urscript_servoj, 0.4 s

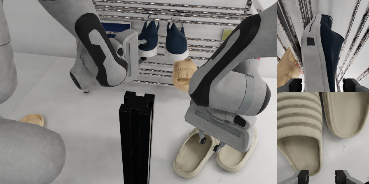R joints 22 -1 5 -162 29 145 80, 272 -137 108, -30 16 -94, -56 -83 4, 35. L joints -4 14 -5 -140 -144 110 122, 564 113 244, 74 -67 3, -3 1 100, 56. Camera -225 4 704, 76 12 -64, 16 -99 0
servoj([0.3829, -0.0179, 0.0866, -2.8257, 0.5096, 2.5379, 1.3922]) # right
rq_move(141) # right
servoj([-0.0672, 0.2523, -0.0912, -2.4449, -2.5104, 1.9240, 2.1345]) # left
rq_move(72) # left

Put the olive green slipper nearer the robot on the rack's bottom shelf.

servoj([0.3800, -0.0297, 0.0873, -2.8283, 0.5058, 2.5326, 1.3932]) # right
rq_move(139) # right
servoj([-0.0529, 0.2023, -0.0712, -2.5154, -2.4816, 1.9042, 2.1294]) # left
rq_move(68) # left
